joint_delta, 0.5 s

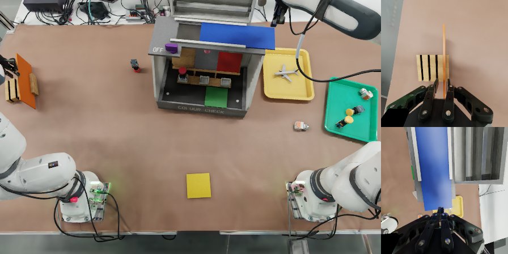R joints 44 1 -19 -96 -5 102 -55, 550 -292 432, 11 -7 -99, 98 -15 12, 1. L joints 16 29 22 -101 -15 128 25, 530 914 143, 1 1 -100, 33 -94 0, 26. Camera -88 16 1042, 35 1 -94, 0 -100 -1

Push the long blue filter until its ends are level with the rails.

R481417489380466553466501
